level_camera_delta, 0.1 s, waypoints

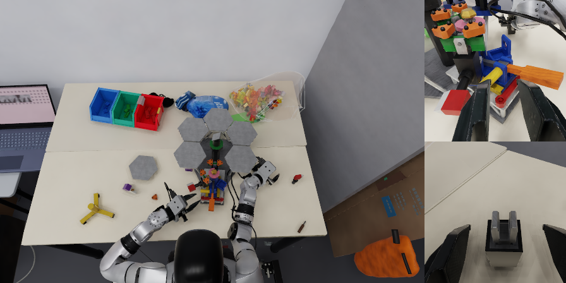R 266 1060 436, 68 41 60, 64 5 -76, 66. L -47 985 285, 79 25 56, 56 7 -83, 23. Camera 1102, 1 88 47, 100 -1 0

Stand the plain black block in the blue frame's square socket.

R497509501500500499501 L500500499500500500500
